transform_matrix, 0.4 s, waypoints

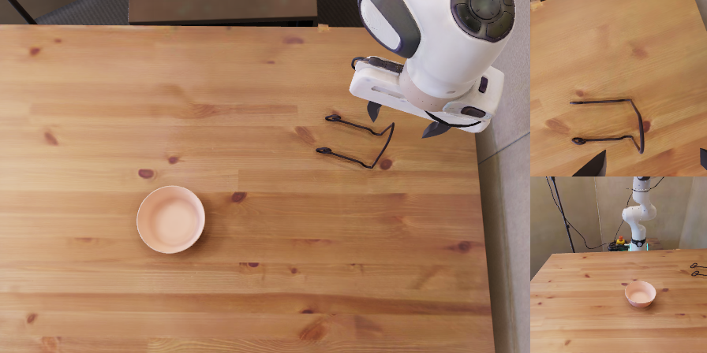R 548 319 187, 0 0 -100, 36 93 0, 84. Camera 815 85 954, -23 0 -97, 4 100 -1
matrix: -0.932 0.362 0.001 0.548 0.362 0.932 0.003 0.319 0.000 0.003 -1.000 0.187; gripper: 0.084

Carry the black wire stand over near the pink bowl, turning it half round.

matrix: -0.935 0.354 0.002 0.541 0.354 0.935 0.005 0.320 0.000 0.005 -1.000 0.126
